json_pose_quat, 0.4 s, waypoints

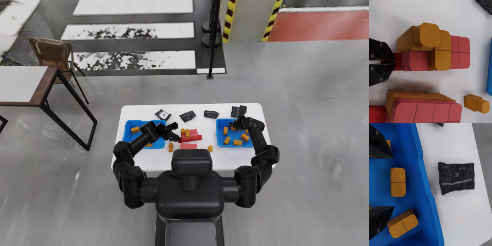R 583 -369 85, 41 -11 -90, -26 -97 0, 77. L 504 77 38, 9 -56 -82, -99 -14 -1, 4. Camera -197 2 1437, 52 2 -86, 0 -100 -2
{"right": {"position": [0.583, -0.369, 0.085], "rotation": [0.029, 0.967, -0.129, 0.217], "gripper": 0.077}, "left": {"position": [0.504, 0.077, 0.038], "rotation": [0.193, 0.720, -0.627, 0.228], "gripper": 0.004}}

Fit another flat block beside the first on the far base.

{"right": {"position": [0.590, -0.370, 0.069], "rotation": [0.029, 0.968, -0.127, 0.217], "gripper": 0.078}, "left": {"position": [0.502, 0.081, 0.034], "rotation": [0.192, 0.724, -0.625, 0.221], "gripper": 0.003}}
